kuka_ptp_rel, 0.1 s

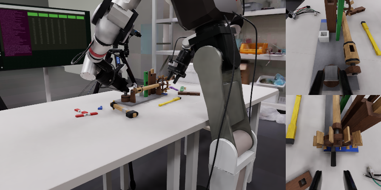R joints -17 -49 25 -87 98 -50 -12, 282 -212 79, 14 56 -81, 96 12 24, 37. L joints -26 35 -26 -63 -75 -57 19, 296 138 74, 10 -80 -59, -99 -13 0, 26. Camera -592 821 316, 72 -66 -24, -68 -74 0

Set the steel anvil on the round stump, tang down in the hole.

R: GRIP(36.3)
L: PTP_REL {A1 -0.13, A2 -0.17, A3 0.00, A4 0.39, A5 0.02, A6 -0.04, A7 0.25}
L: GRIP(13.8)
